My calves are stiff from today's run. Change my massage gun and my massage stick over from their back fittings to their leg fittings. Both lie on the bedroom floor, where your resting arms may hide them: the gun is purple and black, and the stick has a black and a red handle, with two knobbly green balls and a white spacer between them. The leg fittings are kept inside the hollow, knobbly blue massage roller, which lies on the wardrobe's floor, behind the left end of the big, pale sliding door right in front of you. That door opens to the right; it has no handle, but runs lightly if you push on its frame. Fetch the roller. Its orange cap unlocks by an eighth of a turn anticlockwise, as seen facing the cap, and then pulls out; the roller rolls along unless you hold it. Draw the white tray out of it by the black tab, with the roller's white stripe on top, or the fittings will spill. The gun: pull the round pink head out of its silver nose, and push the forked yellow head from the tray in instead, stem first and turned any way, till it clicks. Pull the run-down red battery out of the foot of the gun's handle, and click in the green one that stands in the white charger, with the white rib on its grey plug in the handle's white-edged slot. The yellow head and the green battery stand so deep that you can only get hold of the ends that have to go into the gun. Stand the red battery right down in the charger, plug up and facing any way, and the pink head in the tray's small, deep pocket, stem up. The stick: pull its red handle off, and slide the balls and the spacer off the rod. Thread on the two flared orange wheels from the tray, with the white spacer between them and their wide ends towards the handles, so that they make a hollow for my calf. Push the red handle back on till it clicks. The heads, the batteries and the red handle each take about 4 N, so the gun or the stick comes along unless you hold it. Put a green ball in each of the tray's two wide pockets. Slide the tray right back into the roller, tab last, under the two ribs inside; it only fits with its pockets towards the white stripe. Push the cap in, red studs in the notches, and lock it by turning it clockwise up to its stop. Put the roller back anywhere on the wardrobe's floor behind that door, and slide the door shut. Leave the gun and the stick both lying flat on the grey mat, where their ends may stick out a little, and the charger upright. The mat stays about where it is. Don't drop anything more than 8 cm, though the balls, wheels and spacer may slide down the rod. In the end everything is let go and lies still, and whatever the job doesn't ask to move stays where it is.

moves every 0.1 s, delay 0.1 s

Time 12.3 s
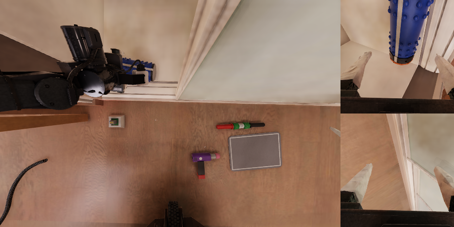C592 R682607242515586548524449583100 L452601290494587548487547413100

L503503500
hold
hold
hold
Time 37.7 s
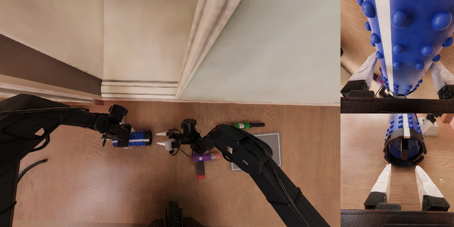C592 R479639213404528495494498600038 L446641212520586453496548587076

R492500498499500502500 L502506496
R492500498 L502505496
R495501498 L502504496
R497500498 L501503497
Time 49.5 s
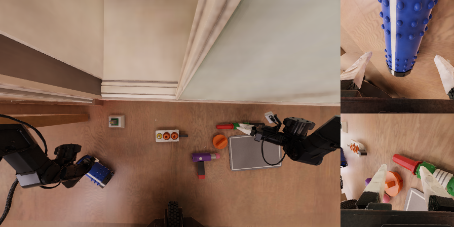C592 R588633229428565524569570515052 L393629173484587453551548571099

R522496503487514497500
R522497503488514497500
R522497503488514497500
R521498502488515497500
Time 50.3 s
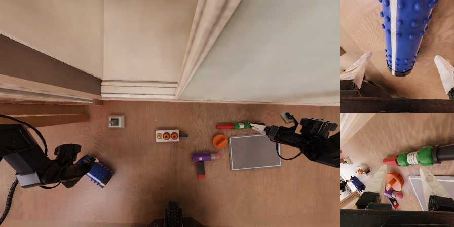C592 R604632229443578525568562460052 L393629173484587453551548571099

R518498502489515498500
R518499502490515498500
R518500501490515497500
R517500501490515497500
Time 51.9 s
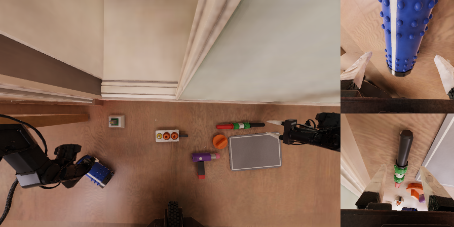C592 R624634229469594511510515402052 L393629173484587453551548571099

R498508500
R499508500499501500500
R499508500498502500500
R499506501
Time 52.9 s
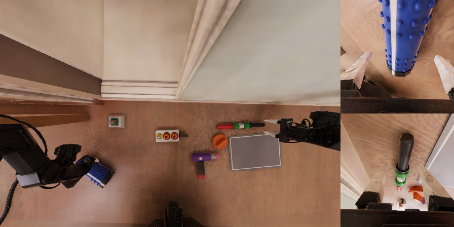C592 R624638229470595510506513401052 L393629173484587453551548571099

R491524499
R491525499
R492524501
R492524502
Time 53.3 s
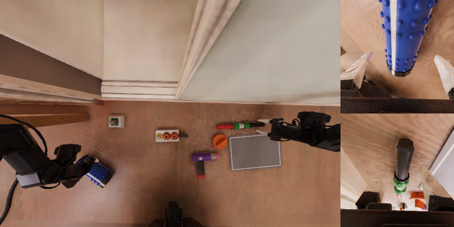C592 R621646229470595510504512401052 L393629173484587453551548571099

R495515501500500501460
R498507500500500501460
R501501500500500500461
R501500501501500500477
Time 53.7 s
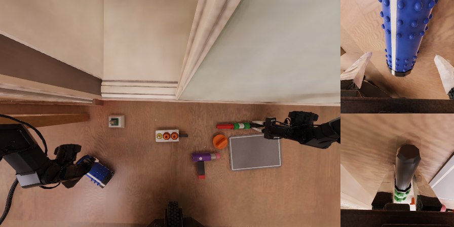C592 R619651229469594510504512401025 L393629173484587453551548571099

R501500501501500500477
R501500501500500500477
L504501503501507496462
L509501506502514492462
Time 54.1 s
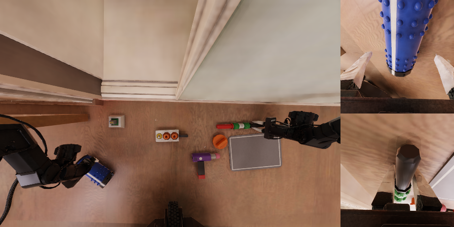C592 R619651229469594510504512401025 L393629173484587453553548570093

R496486499 L513501508503517491474
R491472497499501500490 L514500508503516492493
R491473498 L509500506502511495500
R482475502499501501490 L509499506502510495500
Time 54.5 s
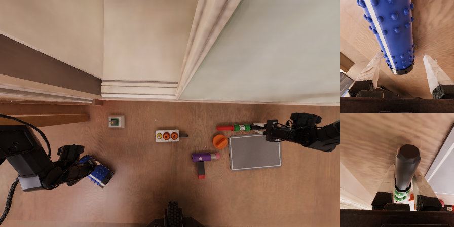C592 R618647227469595509503510401025 L398630175485589458571540558062

R472478498497501501490 L510500507502513493500
R471481496497501501490 L510500507502511494500
R466486496497501502490 L509500506502510495500
R464489493496501502490 L510499506502511494500
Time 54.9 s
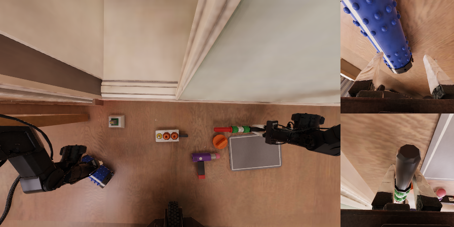C592 R610640225470595506501506400025 L401630177486591462582532547062

R459489491496501502490 L511499506502511494500
R470492495498501502490 L507500505502507496500
R471492495498501502490 L507500505502507496500
R469492492497501501490 L509500506502509495500
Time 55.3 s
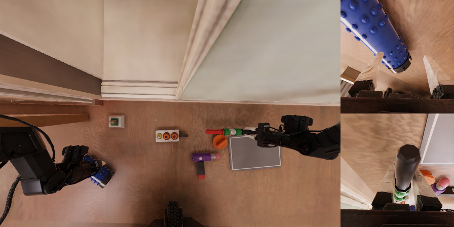C592 R598638222469595502499502400025 L404629179488593465590526536062

R459491489496501503490 L512500506502511494500
R470493494497500503490 L508500505502507496500
R472493494497500502490 L508500505502507496500
R469493492497501500490 L509500505502510495500
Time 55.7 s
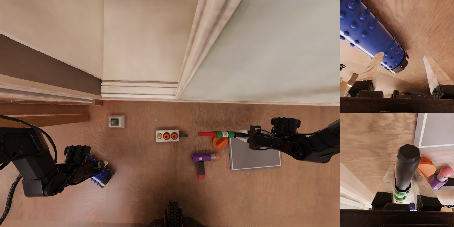C592 R588636219469595498497497400025 L408630180490594468595519525062

R458492488496500502490 L512500506503512493500
R469493491498500503490 L508499505502507496500
R471494492498500502490 L508499504502507496500
R469494490497501501490 L510500505502510495500
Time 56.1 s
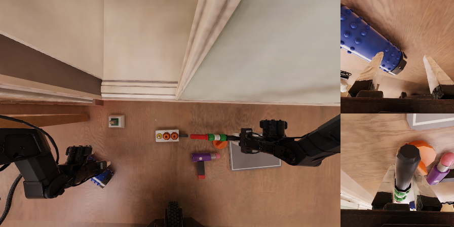C592 R577635215469595494496493400025 L411629182492595471598512513062

R458493487497501503490 L512500505502511494500
R470494492498500503490 L508500504502507496500
R472495491498500503490 L508500505502507496500
R469496490497501501490 L510500505502509495500
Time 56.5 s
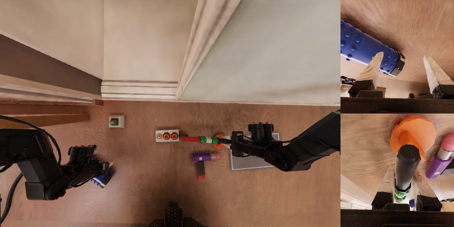C592 R566633211468594492494490401025 L414630183495596474600505501062

R459495486496501503490 L513500506503511493500
R469496489497500503490 L509500504502507495500
R471497489497500502490 L509500503502507496500
R468499488497501501490 L510500504503509495500
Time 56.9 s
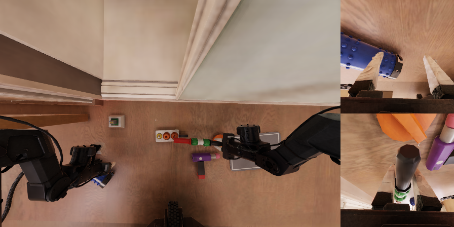C592 R555632208468594490492487401025 L418630184499597476599498488062

R458498486496501503490 L513501504503511494500
R470498489497500503490 L508500502501507496500
R471499490498500503490 L509500502501507496500
R468501489497502501490 L510501504503510495500
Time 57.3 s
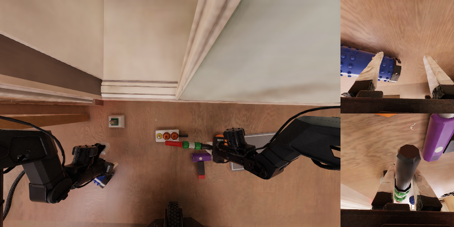C592 R544632204466593487491483402025 L421630186502598479597493477062

R458500487496502503490 L513502505503511494500
R470499490497500503490 L509501503502506496500
R472501488497500502490 L509501502502507496500
R468503488497502501490 L510502503503510495500
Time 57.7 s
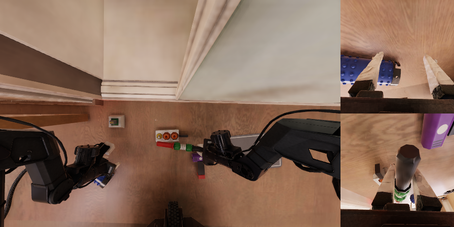C592 R533633201465593485488480403025 L425630187506598481593488466062

R458502486497502503490 L513502502503511494500
R470500489497500503490 L509501501501507496500
R472501488497500502490 L509501500501507496500
R469503487497502501490 L510501502503509495500
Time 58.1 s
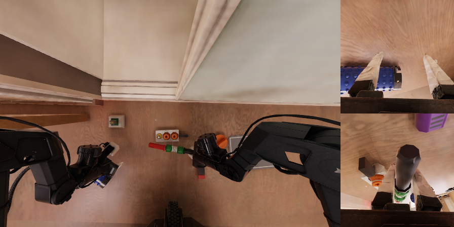C592 R522635196465592482485476404025 L429630188510598483586483452062

R459503486497502503490 L513502503503511494500
R470501489498500503490 L509502502502507496500
R472503488497500501490 L509502501502507496500
R468504487497502500490 L511502503503510495500
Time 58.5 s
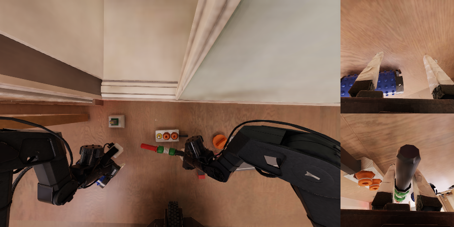C592 R511636193464591481482473405025 L432630188514598484578479441062

R458503486497503502490 L513503503503511494500
R470500489498501503490 L509503503503506496500
R472503488498501502490 L509503503503507496500
R469506487497502501490 L511503502503510495500
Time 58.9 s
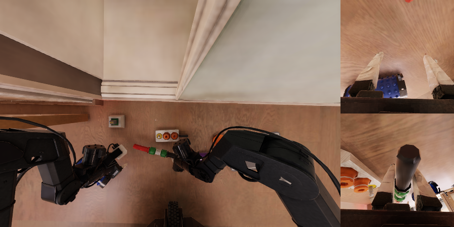C592 R500638189463591480478471407025 L436631189518597485569477431062

R460505486497503502490 L513503502504511494500
R461510485497502502490 L516504503505513493500
R465517485498502501490 L518504502505516491500
R478513489 L513503502503510494500
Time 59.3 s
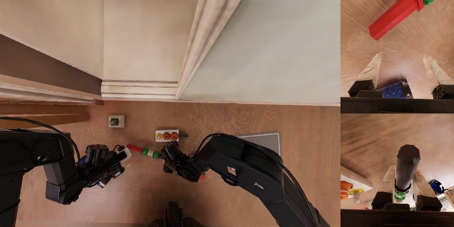C592 R488642186462590479473468409025 L441631189524596486553475419062

R487512491 L512504502504509495500
R491515493 L515504503506514493500
R492514498 L519505502506517491500
R496511500 L519505502507516491500
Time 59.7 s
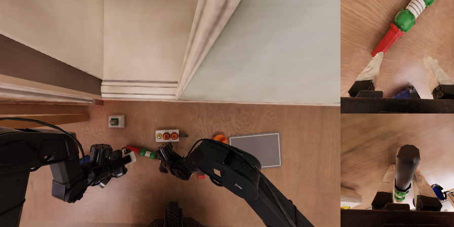C592 R484649182463590478472467410025 L446632189530594487535476409062

R497503499 L519505502507516491500
R498500500 L519505500506516491500
L519505501507516491500
L519505500507516491500
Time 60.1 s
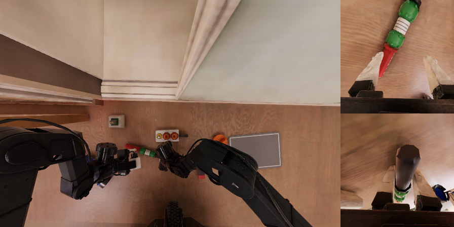C592 R483650183462590478472467410025 L453633190539591488509483402062

L518505500507516491500
L518505500507516491500
L518506500506514492500
L516507500505511493500
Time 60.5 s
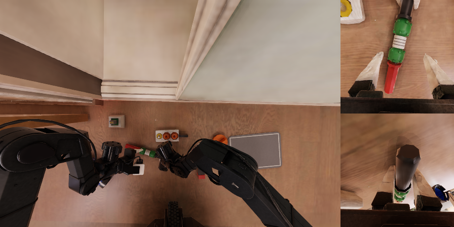C592 R483650183462590478473467410025 L460635190547587486485493401062

L512507500504507495500
L508507500502504497500
L507508499501502498500
L507507500501502499500
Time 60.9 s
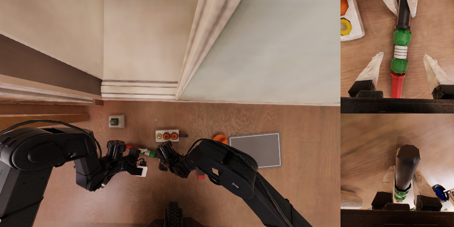C592 R483650183461590478473467410025 L463637190551585485475498403062

L506507499
L506506499501502499500
L505506499
L505506499501501499500
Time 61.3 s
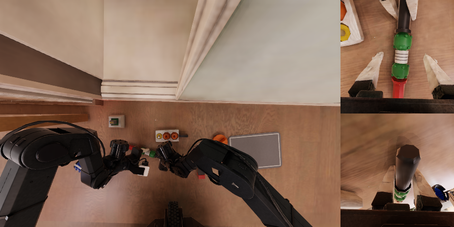C592 R483650183461590478473467410025 L465639189551584485473499404062

L504505500
L503503501
L502502501
L502501501
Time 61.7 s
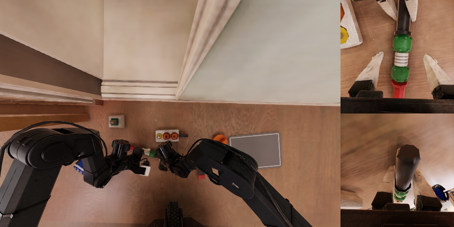C592 R483650183461590478473467410025 L466640189552584485472500404062

hold
L501501501
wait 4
L506510500500500499500
L512520499500500498500
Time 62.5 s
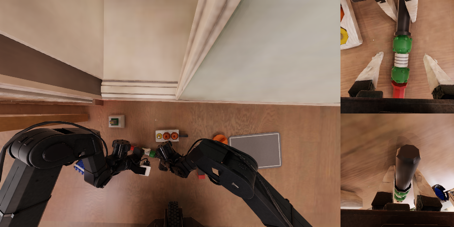C592 R483650183461590478473467410025 L467640189552584485472500404062

L516526496
L517527492
L511517492499500499460
L504507494499500500460
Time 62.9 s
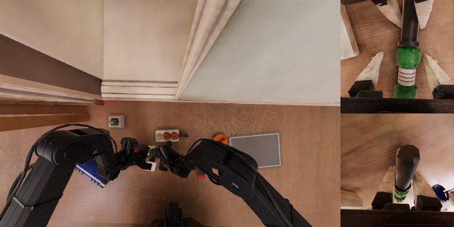C592 R483650183461590478473467410025 L472649189554583486472502404056

L499501496499500500460
L500500500500500500463
L500500501500500500463
L500500501500499500463
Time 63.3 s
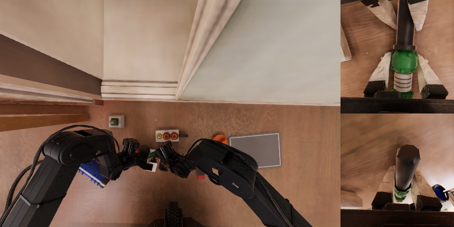C592 R483650183461590478473466410025 L473650187553583485471501404037

hold
hold
R507500498
R514500495
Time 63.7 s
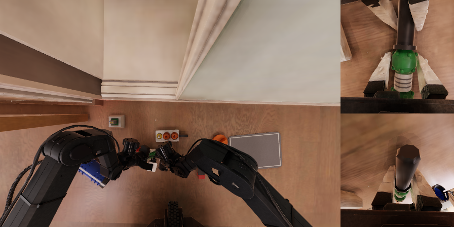C592 R483650183461590478473467410025 L473650187553583485472501404037

R524501492
R531501489
R541502486 L495502501
R546503485498499497490 L494502501
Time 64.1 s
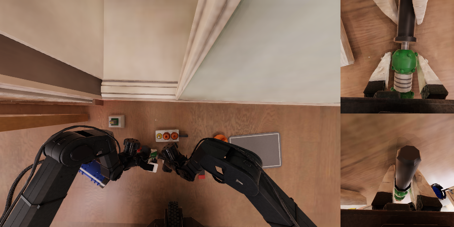C592 R489650181459589480473467409025 L474650188554583485472501404037

R530500490
R531501490
R535501489
R531501490
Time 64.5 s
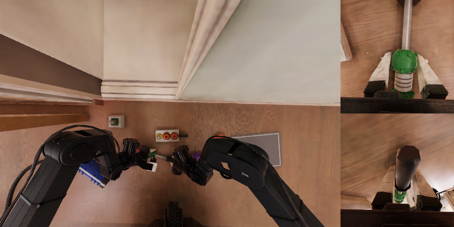C592 R501650177459589479473467410025 L473650188554583485472501404037

R532501489
R536501489
R531502490
R517501494
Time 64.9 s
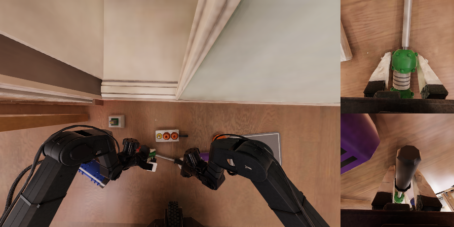C592 R512650174460589478474466410025 L473650188554583485472501404037

R506501499
R503501500 L500500499500501500525
R503501500 L500500499500501500525
R503501500 L500500499500500500522
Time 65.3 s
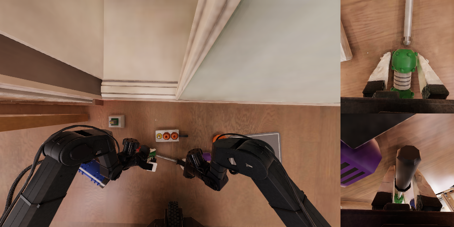C592 R514650173460589478474466410025 L473650188554583485472501404047

R503501500 L500500500500500500506
R502501500
R502501500
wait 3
L494487504
L487474507
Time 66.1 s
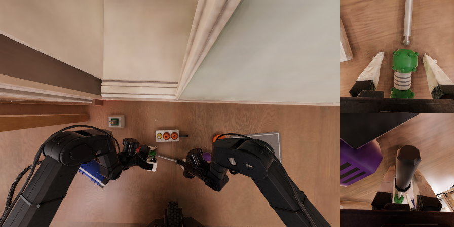C592 R514650173460589478473466410025 L473649187554583485472501404061

L489477509
L498478519501497499491
L506476524501496497491
L515476529501495496493
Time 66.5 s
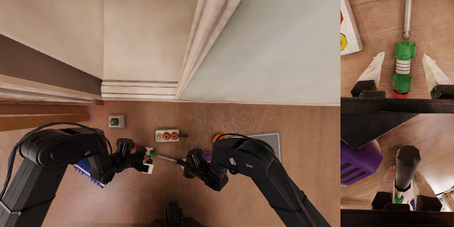C592 R514650173461589478473466410025 L470642190554583485473500404056

L522479532501495495500
L523483529501496496500
L525487532501495496500
L527488532501495495500
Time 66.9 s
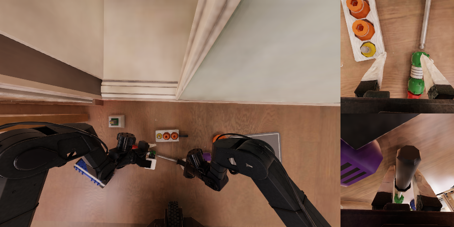C592 R514650173461589478473466410025 L477635199559580487479499402052

L527489532501495495500
L525492529501495496500
L523495524501495496500
L520498520500496497500
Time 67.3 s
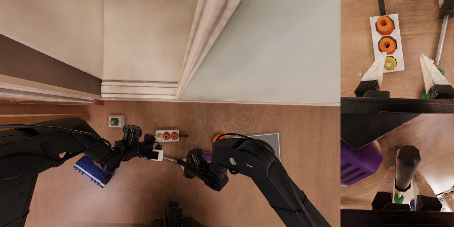C592 R514650173461589478473466410025 L486632209564577491486500401052

L516499515500497498500
L510499509
L508502505
L508504504500499499500
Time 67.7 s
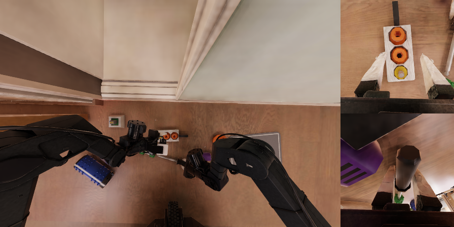C592 R514650173461589478473466410025 L491631214566575493489501401052

L509504505
L508504502
L508504501499499499500
L507504502
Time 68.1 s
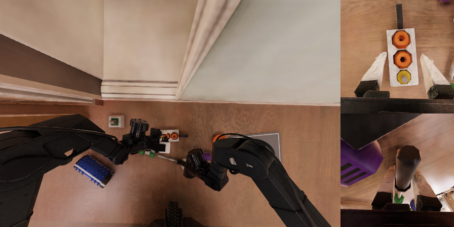C592 R514650173461589478473466410025 L494632216566574494490501400052

L506504502
L507503502
L505502501
L503501500
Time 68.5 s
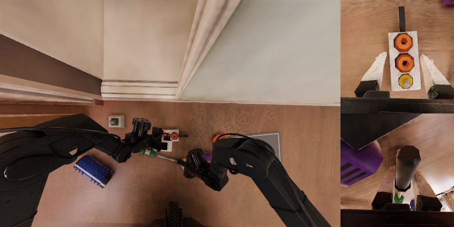C592 R514650173461589478473466410025 L496633216567574495491501400052

hold
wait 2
L509509499499498499500
L517518497499496499500
L522524495
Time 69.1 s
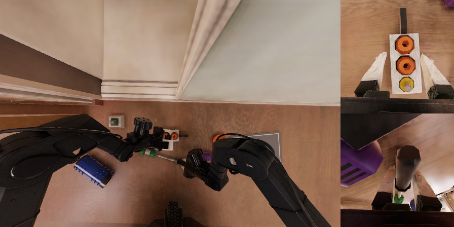C592 R514650173461589478473466410025 L498635217567574496493500400052

L522525492
L514516495499500499460
L506508495499501500460
L501503497499501500460
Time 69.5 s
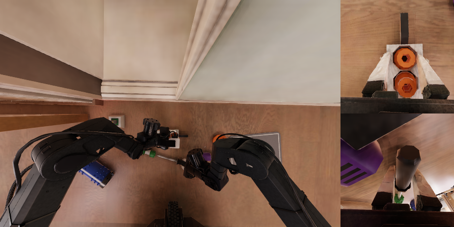C592 R514650173461589478473466410025 L504642216568573496495500400035

L500501500500500500470
L500501500500500500471
L500501500500500500471
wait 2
L497486499501501499490
L495471499500501498490
